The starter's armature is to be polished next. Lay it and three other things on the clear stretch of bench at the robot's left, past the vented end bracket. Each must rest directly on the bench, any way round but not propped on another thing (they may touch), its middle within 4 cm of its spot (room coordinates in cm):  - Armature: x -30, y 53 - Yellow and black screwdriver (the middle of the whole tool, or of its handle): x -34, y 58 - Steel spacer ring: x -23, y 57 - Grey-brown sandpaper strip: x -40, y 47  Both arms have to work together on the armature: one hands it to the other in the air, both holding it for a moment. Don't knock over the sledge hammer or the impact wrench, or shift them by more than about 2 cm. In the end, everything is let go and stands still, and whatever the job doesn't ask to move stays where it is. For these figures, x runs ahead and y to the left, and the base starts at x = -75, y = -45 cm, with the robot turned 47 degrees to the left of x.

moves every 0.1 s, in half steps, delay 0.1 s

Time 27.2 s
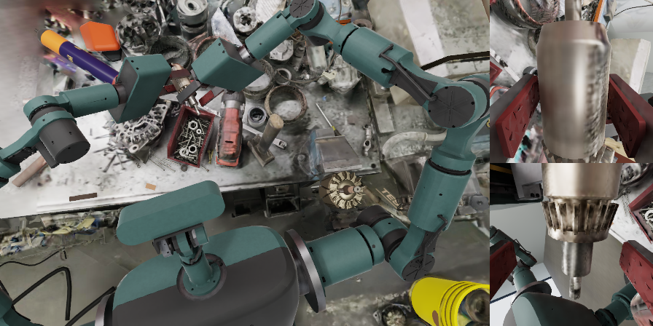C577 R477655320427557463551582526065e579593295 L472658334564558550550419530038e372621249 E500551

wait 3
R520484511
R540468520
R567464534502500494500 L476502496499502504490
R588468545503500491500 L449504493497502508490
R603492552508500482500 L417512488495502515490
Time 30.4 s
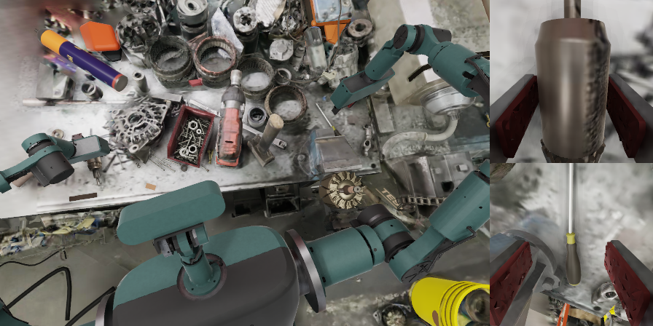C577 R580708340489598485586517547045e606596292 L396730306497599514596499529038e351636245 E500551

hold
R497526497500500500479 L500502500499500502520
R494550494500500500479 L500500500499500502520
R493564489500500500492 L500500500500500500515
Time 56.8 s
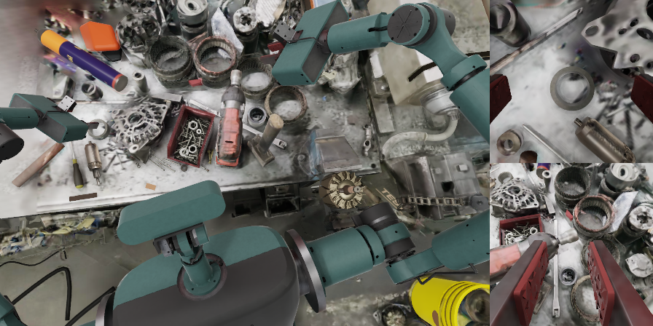C577 R517643342444577531547500588024e602582261 L398704328523590536584500446076e343657243 E500551

hold
hold
hold
hold
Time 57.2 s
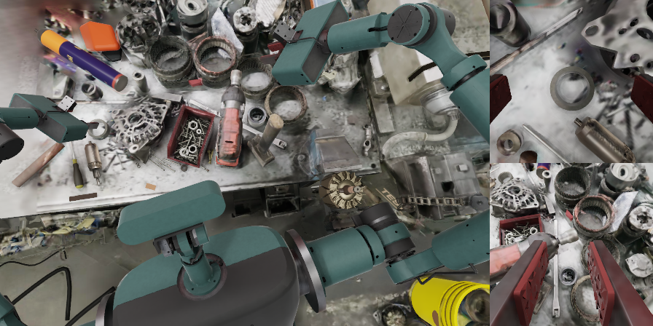C577 R517643342444577531547500588024e602582261 L398704328523590536584500446076e343657243 E500551

hold
hold
hold
hold
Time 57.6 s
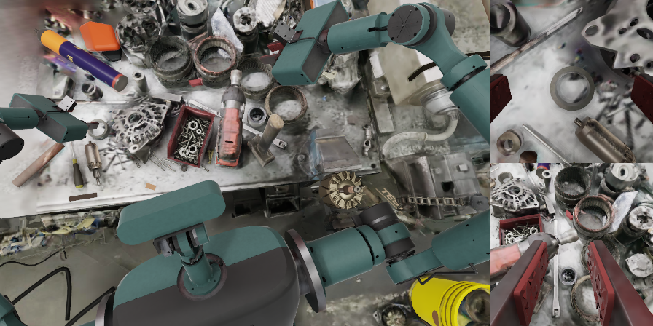C577 R517643342444577531547500588024e602582261 L398704328523590536584500446076e343657243 E500551

done
